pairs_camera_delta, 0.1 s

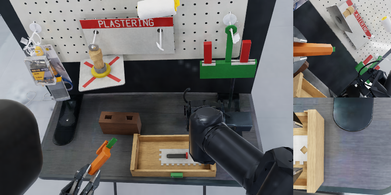R 171 164 936, 13 62 77, -5 78 -62, 67. L -152 205 829, 45 -82 34, 79 55 28, 24. Camera 883, -12 -63 -76

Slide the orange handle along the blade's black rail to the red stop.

R: position x=+0 y=+9 z=+5 rotation rx=-0.6 ry=-0.1 rz=+0.1 grip=+1 | L: position x=+0 y=+0 z=+0 rotation rx=+0.0 ry=+0.1 rz=+0.0 grip=-13
